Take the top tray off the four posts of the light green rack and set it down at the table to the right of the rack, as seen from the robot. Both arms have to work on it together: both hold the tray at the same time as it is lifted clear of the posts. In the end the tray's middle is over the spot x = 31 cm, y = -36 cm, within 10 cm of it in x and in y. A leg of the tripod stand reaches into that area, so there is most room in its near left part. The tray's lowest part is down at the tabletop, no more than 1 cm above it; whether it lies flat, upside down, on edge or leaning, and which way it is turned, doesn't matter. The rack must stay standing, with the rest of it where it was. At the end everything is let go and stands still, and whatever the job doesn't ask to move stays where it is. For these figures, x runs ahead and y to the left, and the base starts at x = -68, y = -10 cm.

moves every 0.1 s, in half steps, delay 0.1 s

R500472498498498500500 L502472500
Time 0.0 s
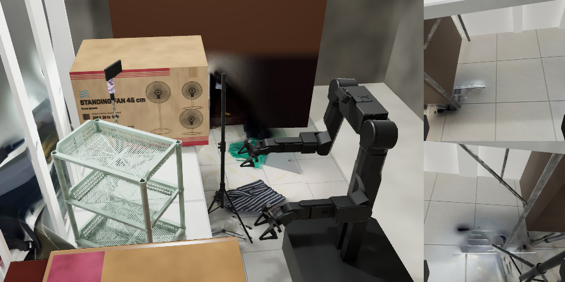C534 R537852710416554500491486599099e654827727 L550853574418555481488515598100e667828581

R500450500498496500500 L503448506504502500500
R494400497493494505500 L501396508506502505500
R491370505493492507500 L506366503508500505500
R483344510495492512494 L504346500507500509494
R481342508495494512494 L498338500505500511494
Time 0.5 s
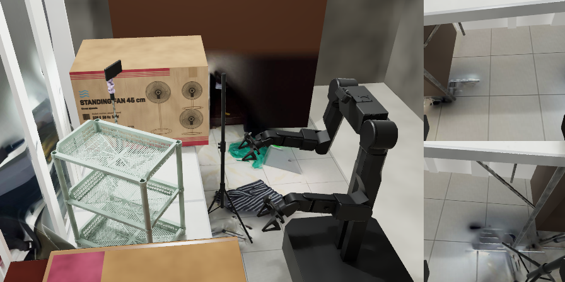C534 R538833708418556491484493598096e650826729 L554835576422560485488509599097e665827580

R484348502495494510494 L494336503505500513493
R488354499495492510500 L496340504503498510500
R488354501497494510496 L497344506503498508495
R488356503497496508500 L497342510505498511500
R486356497495494510494 L499344512505496509495
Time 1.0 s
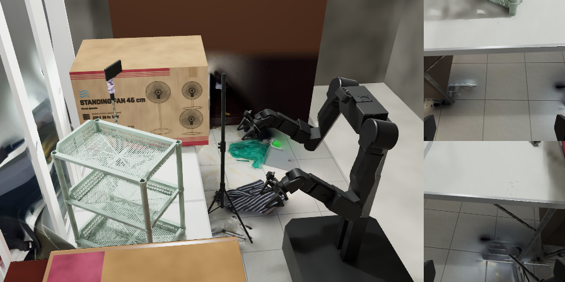C534 R535801706418555482478498597088e635821732 L554801578421560486486504599087e650819572

R486360499497496510500 L498348516505496507500
R488366501497498508494 L494348519503496508494
R486366497497496506500e410436531 L499356512482502500495
R484368494499498506493e410424539 L505360511487496493492e390062294
R485374492505498507495 L511356511491490489495e409070392
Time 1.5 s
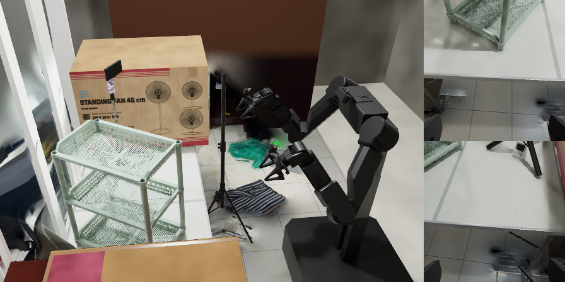C534 R532769705417552479476501597078e614807737 L551769585419557491486494599077e629780543

R484380478501498506492 L509344491489482489493e443108452
R482384482507502507495 L503328476487476493495e477160494
R475384469509506507493 L478328482488482501493e494260517
R469390448506510505500e426322538 L452340495489494509500e497356530
R463404432506514505495e427320505 L427388508495504510495
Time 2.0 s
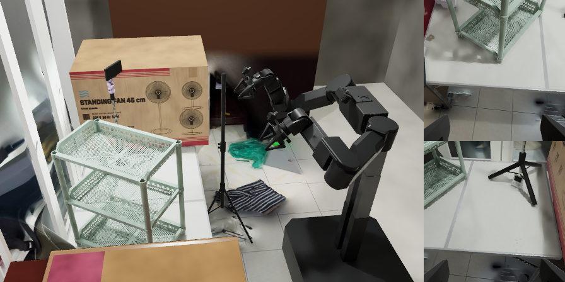C534 R528738696414546480479504598066e594773749 L547732587420558484479499598066e617724535

R457412429508518505500 L414418517497512508500
R454428417506522505500 L402424510503516512500
R450434402503524506500e445342414 L395438503505520515500
R451446388507524507500 L388466497505522513500e474526515
R448450394506528505500 L380476494505524515500e472526521
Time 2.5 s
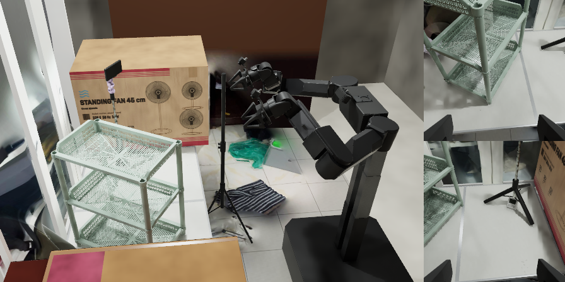C534 R518718675408540498499502600064e580735737 L523714591411546499500502600063e612721540

R453466409504526504500e480400375 L397486488505518513500
R459478428506524503500 L413502489509514507500
R470484459504518502500 L438508494506512503500
R474492477502514500500 L456508496504508500500
R484496494502508500500e504470476 L476506502
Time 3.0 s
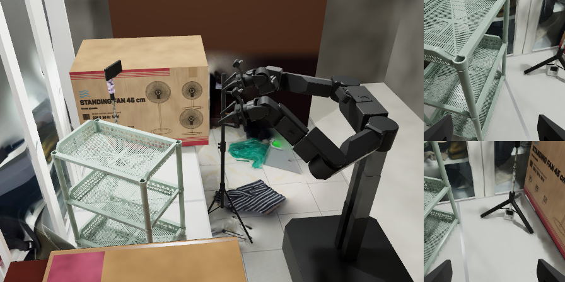C534 R510713657408538512513500599064e576718714 L505710588408536513515502599063e608725543

R494494501e507472491 L489510505
R499490506 L497510512
R497496506 L497510512
R497498506 L497510512
R497498506 L497510514
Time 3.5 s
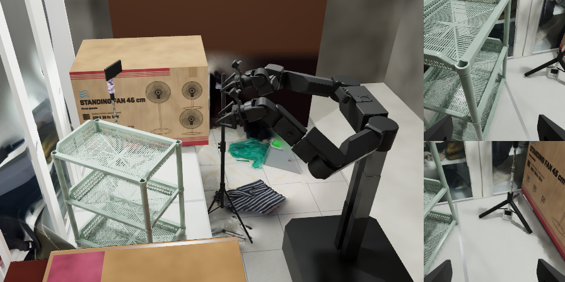C534 R510712656409538513514500599064e577715712 L504711588408537513514501599063e608725544

R498498504 L497506510
R498498504 L500502504
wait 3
B504503499
B508506499
B512509499
